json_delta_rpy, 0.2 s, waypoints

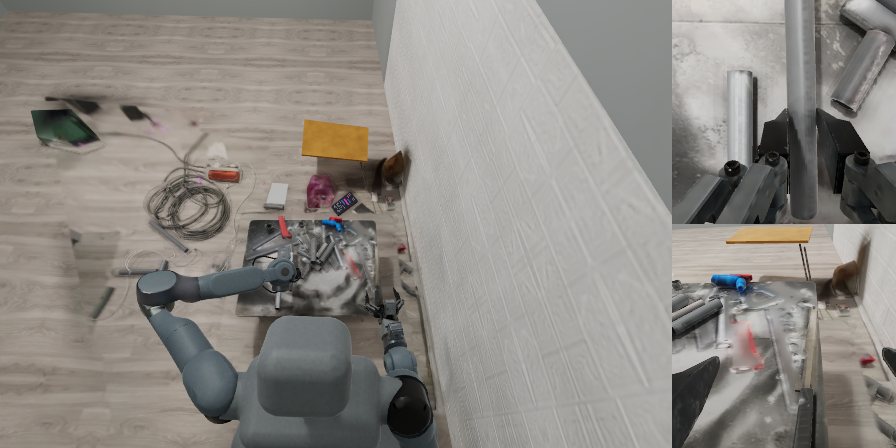R 409 -211 119, 94 14 -32, 15 -99 -1, 101. L 478 137 66, 36 3 -93, 6 -100 0, 18. Camera -81 -47 1403, 51 1 -86, 3 -100 1

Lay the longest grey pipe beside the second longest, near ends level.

{"left": {"position": {"x": -36.6, "y": 47.7, "z": -8.5}, "rotation": {"roll": -0.1, "pitch": 1.0, "yaw": -1.4}, "grip": 0.05}}
